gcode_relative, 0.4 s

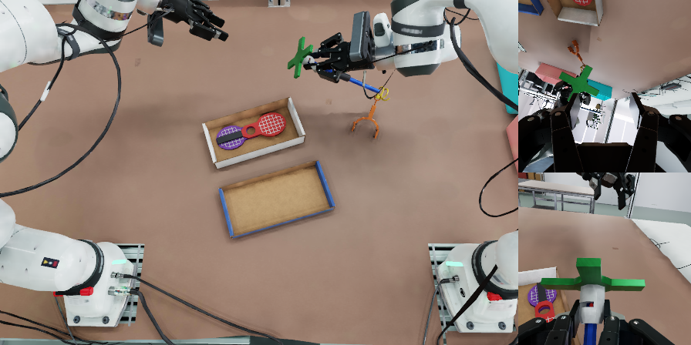R 535 -77 231, 18 90 -40, 98 -15 12, 28. L 583 153 309, 0 -77 -64, 94 22 -27, 62. Camera -65 22 1036, 33 4 -94, 1 -100 -4

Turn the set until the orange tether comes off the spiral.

T1 G91 G1 X14.7 Y11.2 Z-5.5 A-0.6 B-1.9 C0.6 S0.2
T2 G91 G1 X0.0 Y0.0 Z0.0 A0.0 B0.0 C0.0 S62.1
